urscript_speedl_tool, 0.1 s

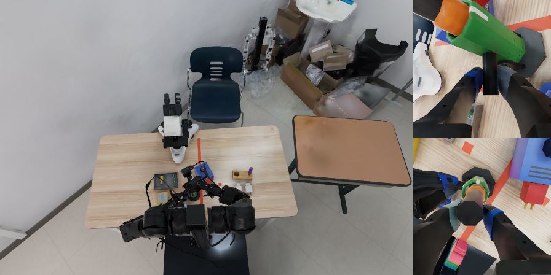R -98 1215 415, -17 95 26, 82 -1 58, 21. L -139 1317 403, 62 40 68, 26 72 -65, 15. Camera 1380, -2 86 50, 100 2 0

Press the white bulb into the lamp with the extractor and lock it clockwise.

speedl(in_tool([0.016, 0.008, -0.020, 0.01, 0.02, -0.03]), a=5) # right
rq_move(255) # right
speedl(in_tool([0.002, 0.008, -0.005, 0.00, 0.00, 0.00]), a=5) # left
rq_move(255) # left
